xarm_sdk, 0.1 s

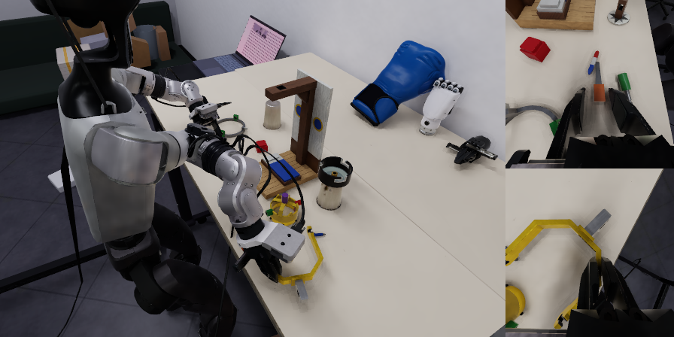R 181 -280 40, 22 -45 -86, -89 -45 0, 7. L 259 189 16, 11 -74 -67, -99 -13 -1, 35. Camera -11 -546 585, 36 67 -65, 88 -48 -1
right.set_servo_cartesian([181.0, -280.2, 39.8, 179.8, -30.3, -63.1])
right.set_gripper_position(72)
left.set_servo_cartesian([258.6, 189.1, 16.1, -178.9, -48.1, -83.4])
left.set_gripper_position(361)

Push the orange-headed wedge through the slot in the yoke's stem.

right.set_servo_cartesian([180.8, -280.3, 39.9, 179.7, -30.3, -63.1])
right.set_gripper_position(0)
left.set_servo_cartesian([256.1, 188.6, 12.8, -178.9, -47.5, -83.8])
left.set_gripper_position(0)
